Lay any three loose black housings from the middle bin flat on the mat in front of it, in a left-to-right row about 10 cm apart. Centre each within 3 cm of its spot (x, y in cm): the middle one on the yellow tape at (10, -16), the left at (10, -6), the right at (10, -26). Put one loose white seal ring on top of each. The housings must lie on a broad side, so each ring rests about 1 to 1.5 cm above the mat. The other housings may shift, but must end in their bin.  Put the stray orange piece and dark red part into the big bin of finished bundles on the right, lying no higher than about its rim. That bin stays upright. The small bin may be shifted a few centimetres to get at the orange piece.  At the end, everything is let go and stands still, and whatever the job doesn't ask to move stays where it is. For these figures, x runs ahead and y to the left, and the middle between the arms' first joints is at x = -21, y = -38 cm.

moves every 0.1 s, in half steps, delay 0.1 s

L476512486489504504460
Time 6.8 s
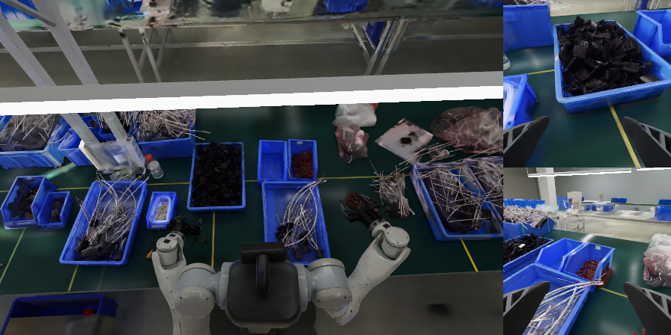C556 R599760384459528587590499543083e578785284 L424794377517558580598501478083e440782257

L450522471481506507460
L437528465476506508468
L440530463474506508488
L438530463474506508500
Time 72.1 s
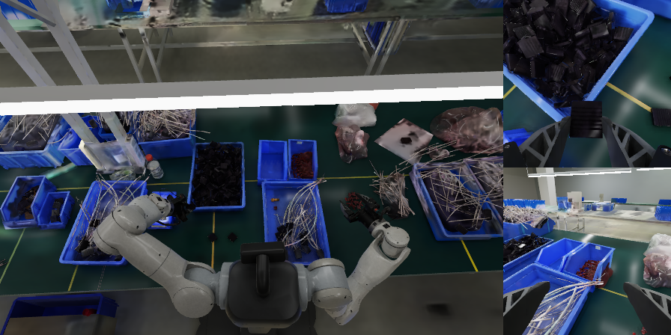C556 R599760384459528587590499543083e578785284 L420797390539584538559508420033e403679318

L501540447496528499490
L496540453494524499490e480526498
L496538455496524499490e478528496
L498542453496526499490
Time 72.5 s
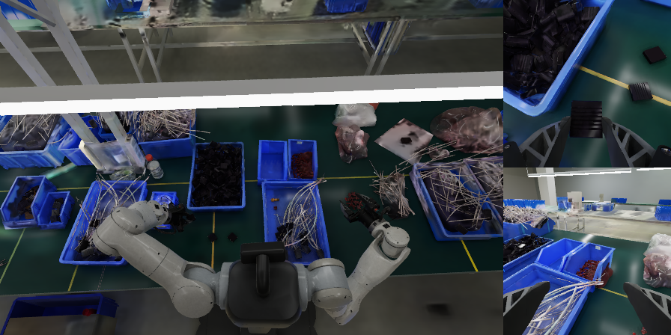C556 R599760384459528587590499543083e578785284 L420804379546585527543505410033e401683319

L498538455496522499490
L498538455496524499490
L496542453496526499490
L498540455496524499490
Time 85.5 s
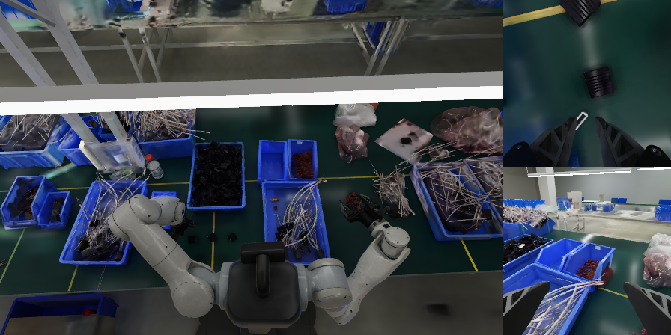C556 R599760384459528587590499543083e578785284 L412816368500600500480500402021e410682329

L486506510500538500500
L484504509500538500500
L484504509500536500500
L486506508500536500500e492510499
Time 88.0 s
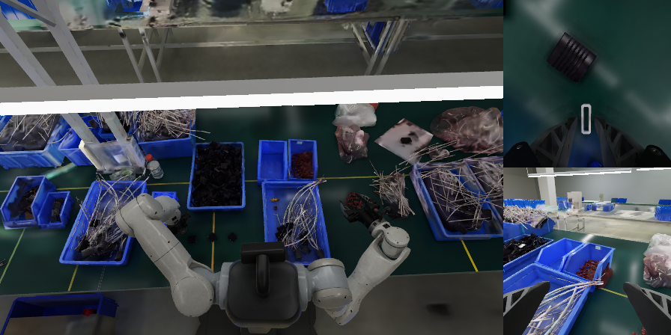C556 R599760384459528587590499543083e578785284 L406825372500600500427500432021e409691335

L500510502
L500510502
L500506502
L500504502
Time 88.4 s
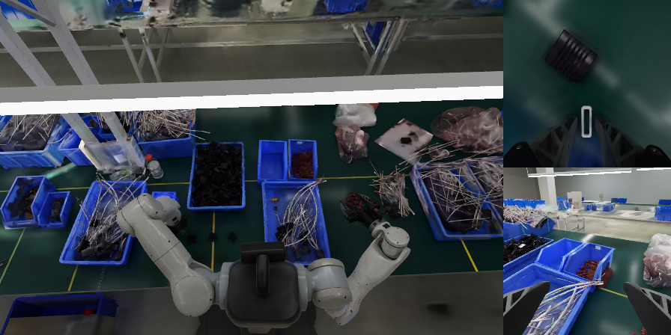C556 R599760384459528587590499543083e578785284 L406827373500600500427500432021e409692336

L500506500
L500506500
L500506500
L500500500
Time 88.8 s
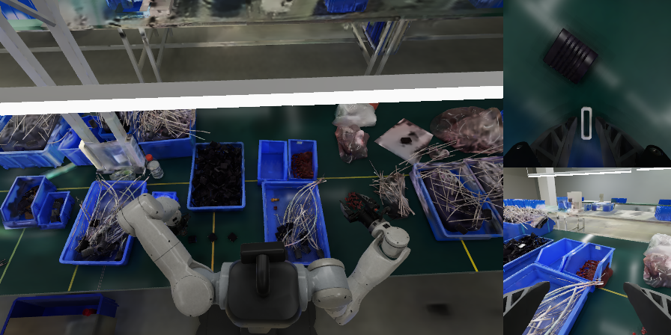C556 R599760384459528587590499543083e578785284 L406828373500600500427500432021e410693336

hold
L500498500
L500496498
hold
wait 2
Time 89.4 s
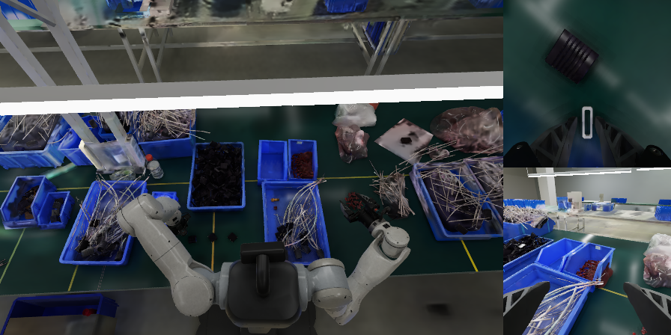C556 R599760384459528587590499543083e578785284 L406827373500600500427500432021e409692336

hold
L498500500500500500479
L500500500500500500479
L500500500500500500492
hold
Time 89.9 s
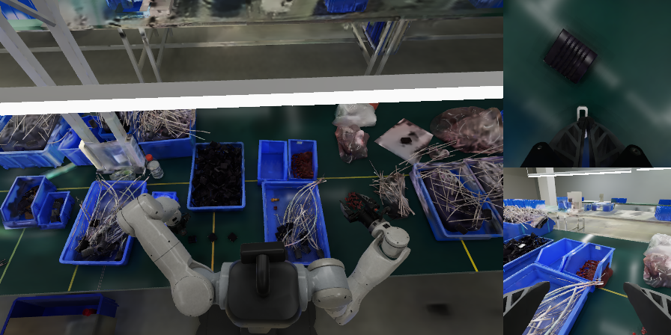C556 R599760384459528587590499543083e578785284 L406827373500600500427500432000e409692336

hold
hold
L500494500
L500488500
L500466500
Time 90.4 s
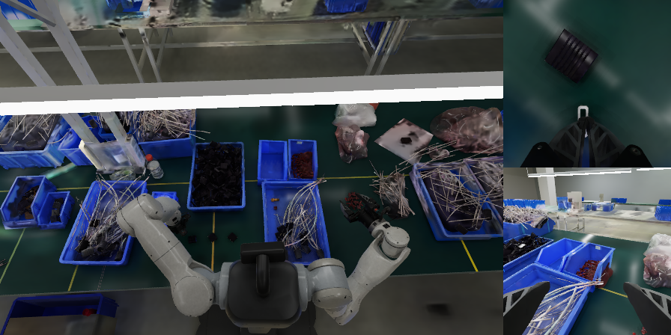C556 R599760384459528587590499543083e578785284 L406827373500600500427500432000e409691335

L500450498
L500466500
L500490498
hold
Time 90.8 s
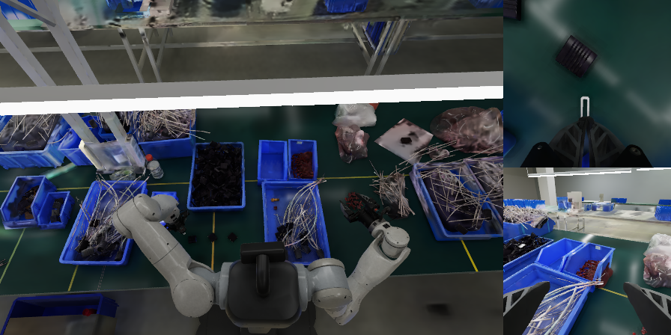C556 R599760384459528587590499543083e578785284 L406820373500600501427501432000e409687332

hold
hold
L502512500498498500524
L502522502498496500524
L501524504500496500517
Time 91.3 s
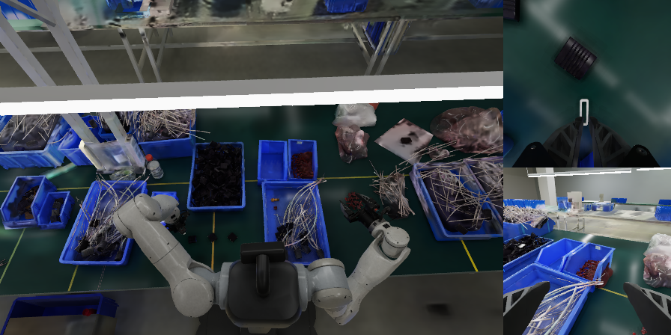C556 R599760384459528587590499543083e578785284 L406822372500600500427500431014e410688333

L501516506
L501514504
L501512504
L500512502
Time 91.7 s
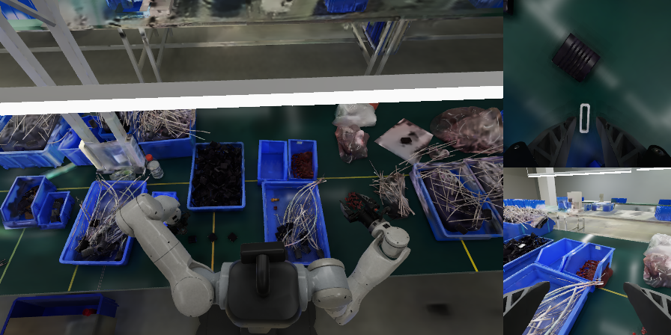C556 R599760384459528587590499543083e578785284 L406825373500600499428500430023e410690335

L499512504
L499510504
L499508504
L499508504
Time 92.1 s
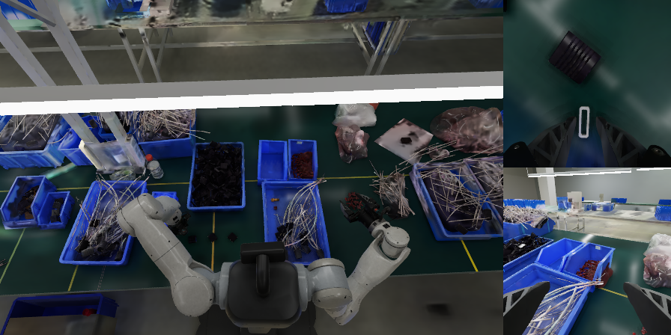C556 R599760384459528587590499543083e578785284 L406827373500600499428500430023e410692336

L500506502
L502502502
L501502504
hold
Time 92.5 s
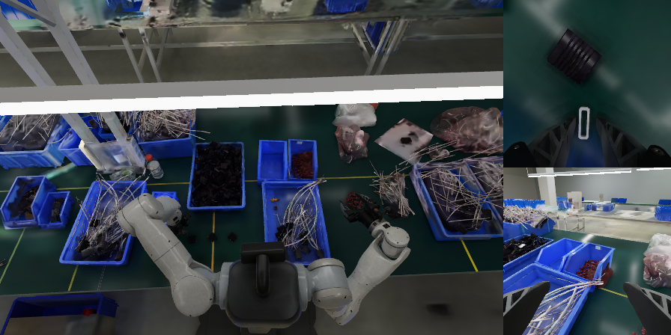C556 R599760384459528587590499543083e578785284 L406828373500600499428500430023e410693336

hold
hold
hold
hold
L500502500
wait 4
L500502500500500500477
L500502500500500500477
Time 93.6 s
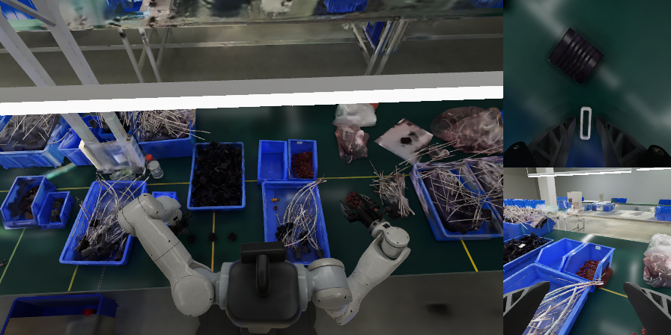C556 R599760384459528587590499543083e578785284 L407828373500600500428500430018e410693336

L498498498500500500488
L498498498500500500492
L498498498500500500492
L500498498500500502492
L500492498
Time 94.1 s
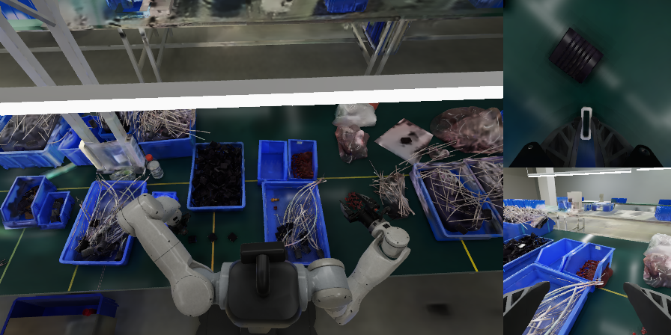C556 R599760384459528587590499543083e578785284 L406828373500600500429500430009e409692336

L500486498
L500466500
L500448498
L500464502
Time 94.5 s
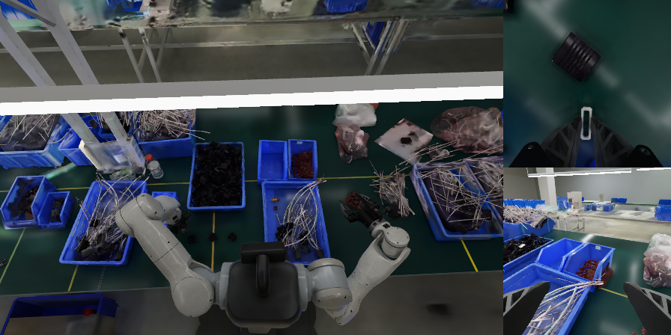C556 R599760384459528587590499543083e578785284 L406823373500600500429500430009e410690334

L500490498
L501500496
hold
hold
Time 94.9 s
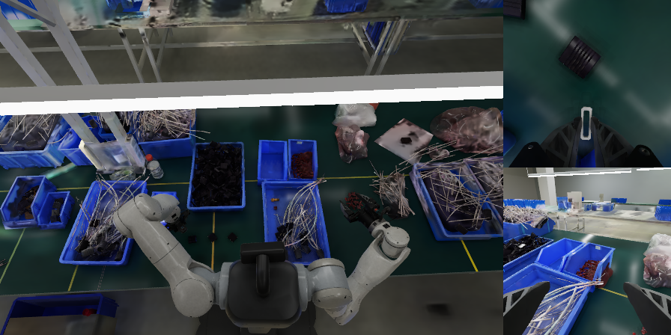C556 R599760384459528587590499543083e578785284 L407820373500600500428500430009e410687333

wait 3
L510498490500486500492
L521496483500472500492
L526494478500468498492
L528494481500468498492
L528494481500466498492
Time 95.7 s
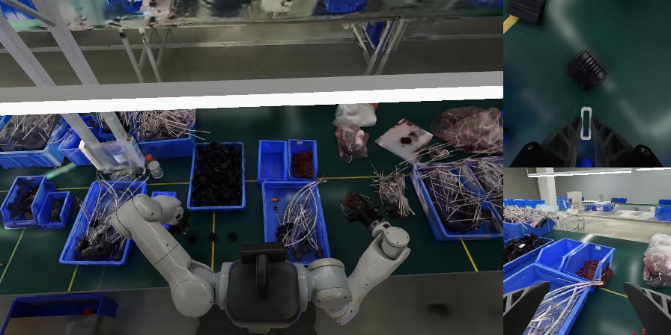C556 R599760384459528587590499543083e578785284 L410819370500600500443500418009e410685331

L530494481500468498492
L530494481500468500492
L530494481500468500492e481500480
L530496481500468498492e476504477
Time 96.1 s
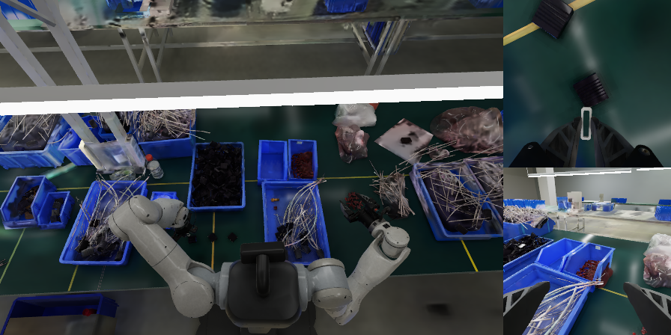C556 R599760384459528587590499543083e578785284 L415818366499600500465499406010e409684329

L527498483500466498492
L518510489500478498492
L511518496500492498492
L507522497
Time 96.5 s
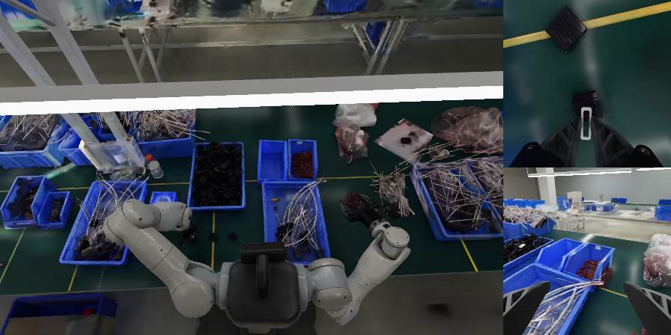C556 R599760384459528587590499543083e578785284 L419819362500600499483499401010e406685327

L504516503502498500492
L502514500
L502512500500496500492
L502512500
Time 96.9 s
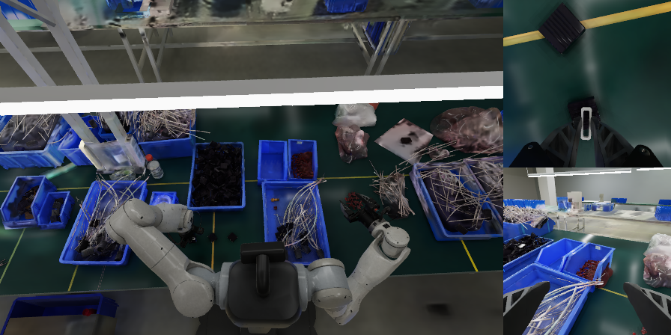C556 R599760384459528587590499543083e578785284 L420822362500600499484499401009e405687328

L502510502
L502510502502498500492
L501508504e490510496
L502504502e491508494
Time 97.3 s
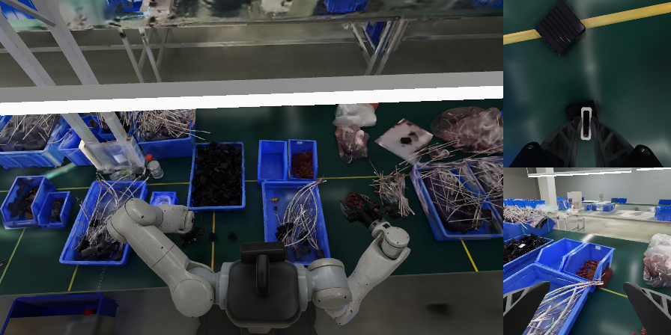C556 R599760384459528587590499543083e578785284 L421824362500600499486499401009e405689329

hold
hold
hold
L500500502500498498538
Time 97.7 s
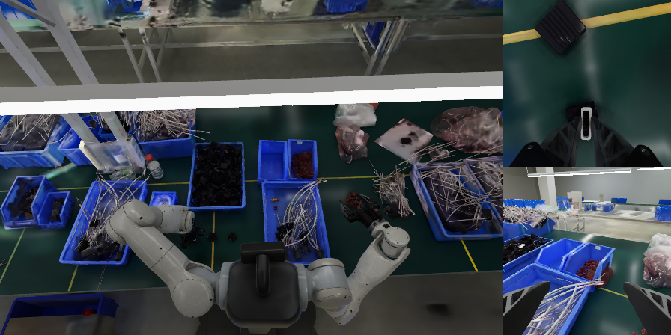C556 R599760384459528587590499543083e578785284 L421825362500600500486500401010e404690329

L500500502500498500538
L498500502500500500529
L500500500500500500509
hold
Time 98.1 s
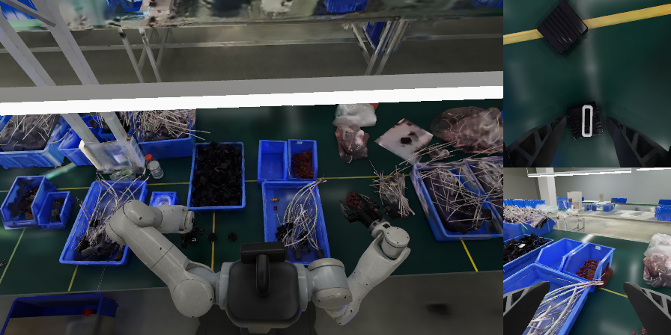C556 R599760384459528587590499543083e578785284 L421824362500600500486500401046e404689328

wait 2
L493472505
L486442510500498500500
L464428534502490498500
L443430547502486498500
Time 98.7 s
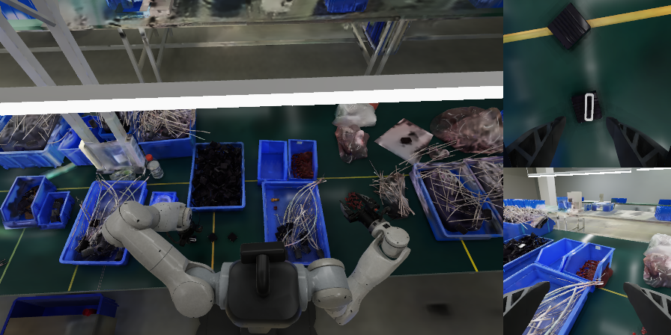C556 R599760384459528587590499543083e578785284 L418817363500600499488499401046e404685325

L426432560502482500500
L426434562502482500500e486494475
L431454559502484502500e484508487
L440472554504488501500
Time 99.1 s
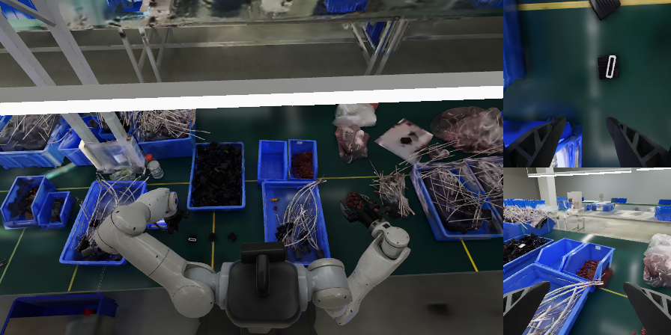C556 R599760384459528587590499543083e578785284 L405805374500600499500499400046e402682320

L445482547502488500500
L441496546500488500500
L443508549502490500500
L446512543502490500500
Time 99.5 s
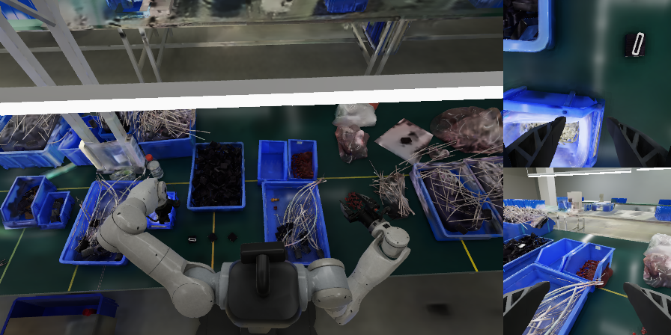C556 R599760384459528587590499543083e578785284 L393802383501600499508499400046e401686323

L465506528500492500500
L478516519
L487526514502498500500
L488528510502496500500
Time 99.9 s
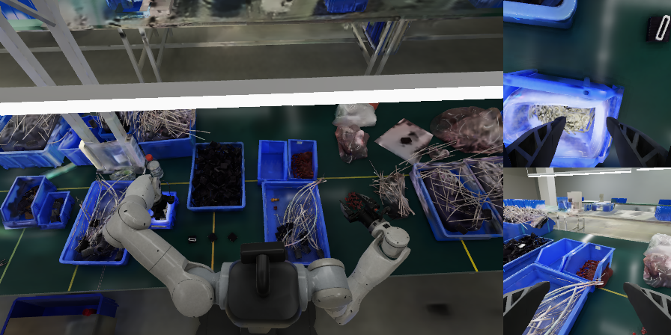C556 R599760384459528587590499543083e578785284 L386805388500600500513499401046e402692327

L490522510
L492518509
L495514507
L497510508500498500500
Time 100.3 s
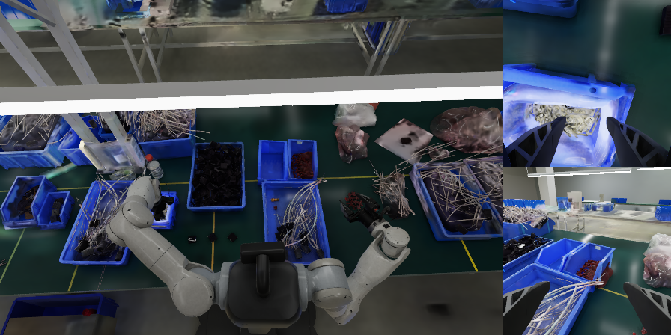C556 R599760384459528587590499543083e578785284 L384810389500600500514500401046e402695329

L497510508
L497508506
L497508506e494514499
L499508506e494514499
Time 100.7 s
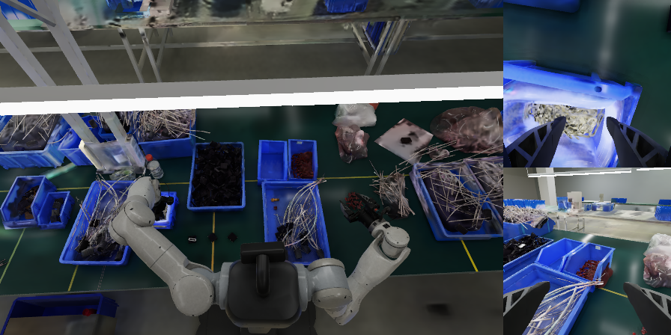C556 R599760384459528587590499543083e578785284 L384812390500600500515500401046e402697331

L498508502
hold
hold
hold
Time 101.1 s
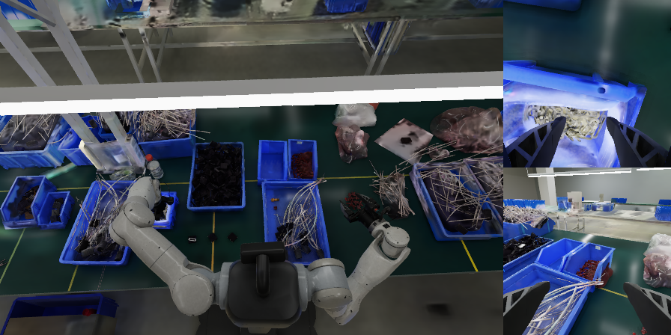C556 R599760384459528587590499543083e578785284 L383813391500600500515500401046e401699331

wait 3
L500504500
L500508500
L500510500
L500508502
L500508502
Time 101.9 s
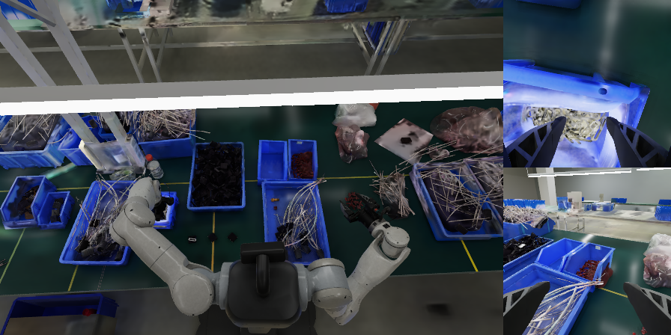C556 R599760384459528587590499543083e578785284 L383814391500600500515500401046e401700331

L502508502
L502510500
L502508502
L502508502
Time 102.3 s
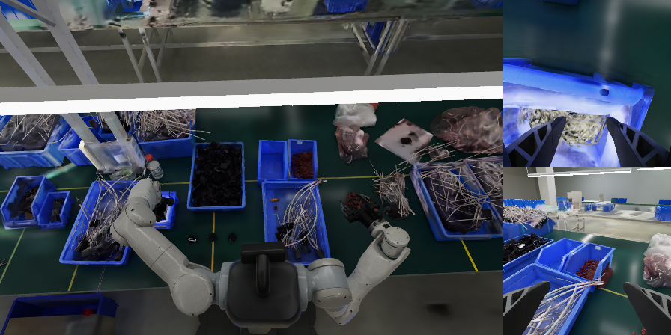C556 R599760384459528587590499543083e578785284 L383816391500600500516500401046e401701332

L504506503
L504506503
L504506503
L502504502
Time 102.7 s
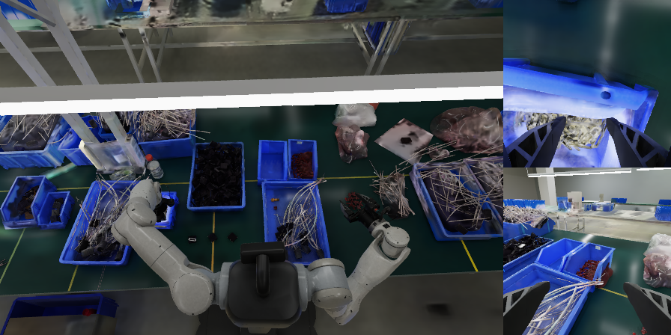C556 R599760384459528587590499543083e578785284 L383818391500600500516500401046e402702332

L502504502
hold
L500500500
hold
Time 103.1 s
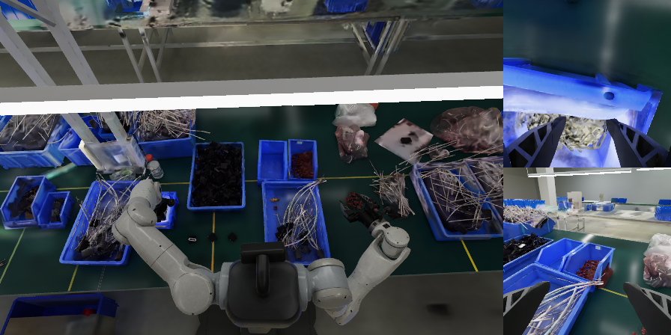C556 R599760384459528587590499543083e578785284 L383818391500600500515500401046e402702333

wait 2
L500500500500500500478
L500500500500500500478
L500500500500500500487
L500500500500500500489
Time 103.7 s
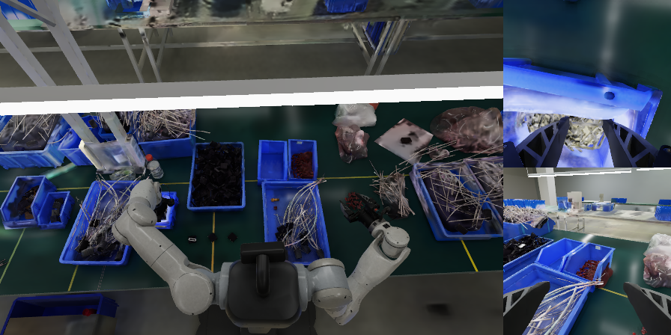C556 R599760384459528587590499543083e578785284 L383818391500600500515500401036e402702332

L500500500500500500489
L500500500500500500489
L500486500
L500472500
L502438502
L500416500
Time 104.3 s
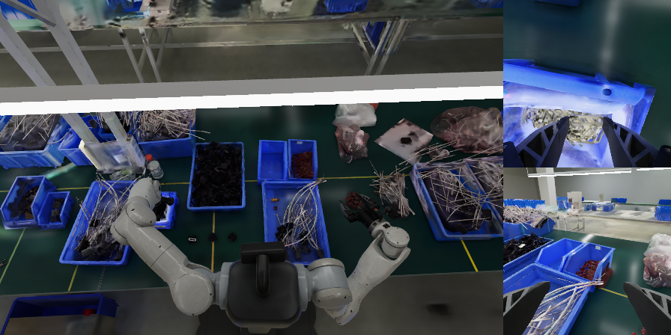C556 R599760384459528587590499543083e578785284 L383814391500600500515500401036e402700331

L499442504
L500484500
L499502494
hold
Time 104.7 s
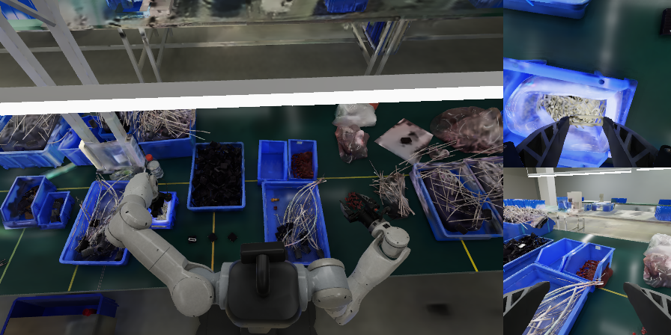C556 R599760384459528587590499543083e578785284 L383805391500600500515500401036e401694328

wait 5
L528492489
L555486477
L568484473
L568496471
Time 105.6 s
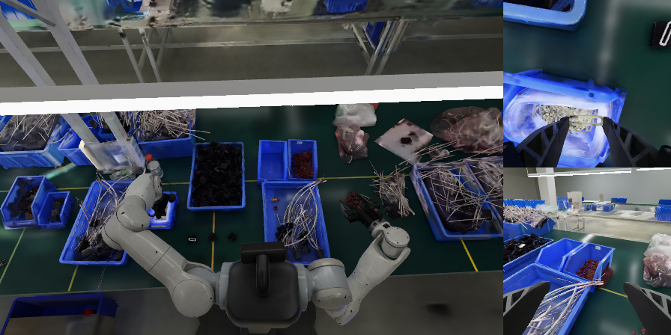C556 R599760384459528587590499543083e578785284 L389803388500600500516500401036e401691325

L568508471
L568514469
L568514469e494498489
L570514472e494502491
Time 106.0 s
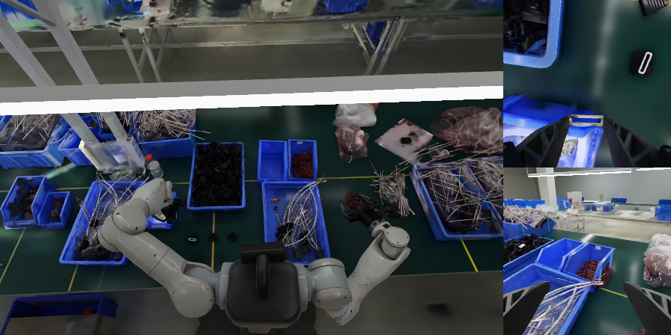C556 R599760384459528587590499543083e578785284 L402804383500600500516500401036e401687323

L570514474
L570514474
L570514472
L570514472
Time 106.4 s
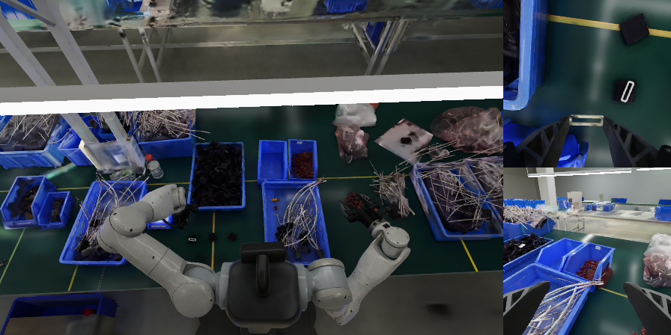C556 R599760384459528587590499543083e578785284 L416807377500600500516500401036e400687322

L568516469
L568518469
L568518469e498520514
L566524471e499526518
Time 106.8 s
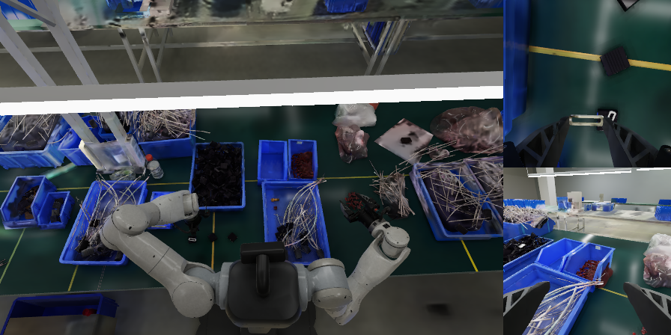C556 R599760384459528587590499543083e578785284 L429810372500600501516501401036e401689324

L564528473
L555528473
L540518483
L522524488
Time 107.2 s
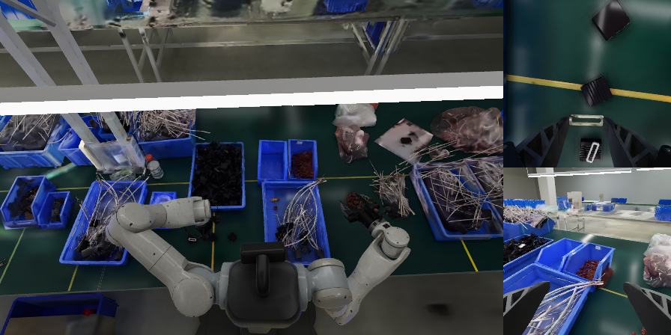C556 R599760384459528587590499543083e578785284 L441815367500600500516500401036e402693328

L513530494
L511532494
L508524499
L506520499
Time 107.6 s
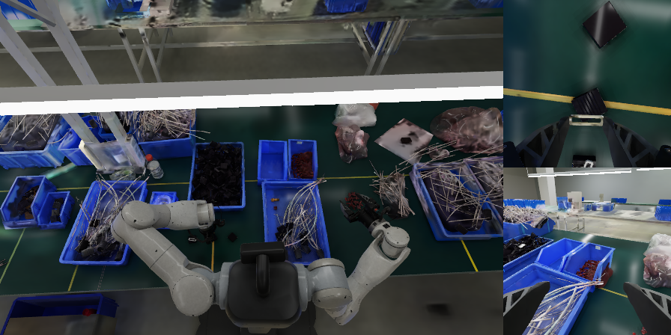C556 R599760384459528587590499543083e578785284 L444820365501600500515500401036e403697331

L504516499
L504514501
L504512501
L504510501
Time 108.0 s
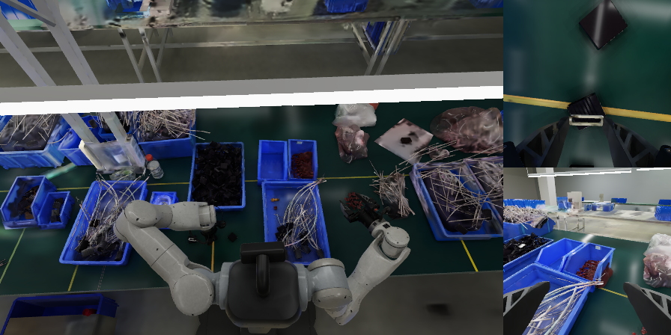C556 R599760384459528587590499543083e578785284 L444823365500600500515500401036e404699333

L504510501
L506510501
L504508501
L502504502
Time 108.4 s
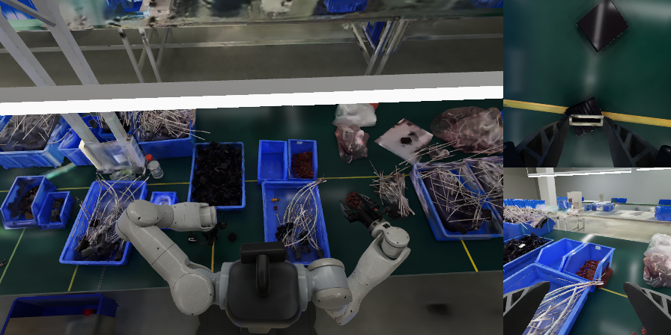C556 R599760384459528587590499543083e578785284 L445825364500600500515500401036e404700334

hold
hold
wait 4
L500500500500498500514
L500500500500498500510
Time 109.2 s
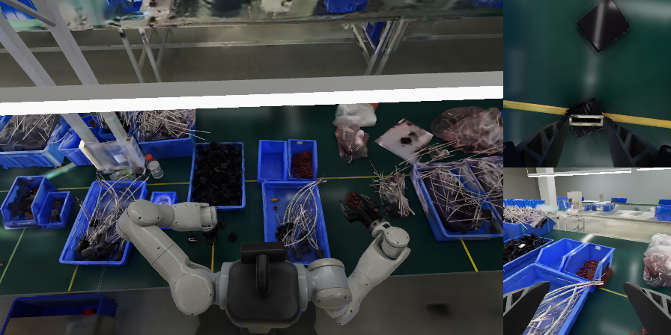C556 R599760384459528587590499543083e578785284 L445825365500600500516500401037e404700334

L500500500500500500506
hold
hold
hold
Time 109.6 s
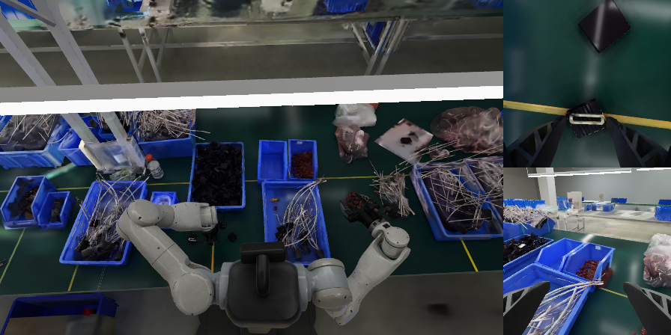C556 R599760384459528587590499543083e578785284 L445825365500600500516500401046e404699334

L491470505
L482440509500502500500
L454424530502508500500
L432426539500512500500
L427440544502510500500
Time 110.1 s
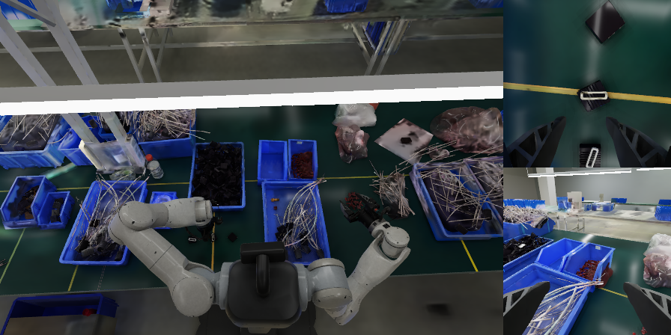C556 R599760384459528587590499543083e578785284 L439814368501600499511499401046e403693329

L436456540502508500500
L441464534502506502500
L459474525e491496482
L459482525502504500500e488504486
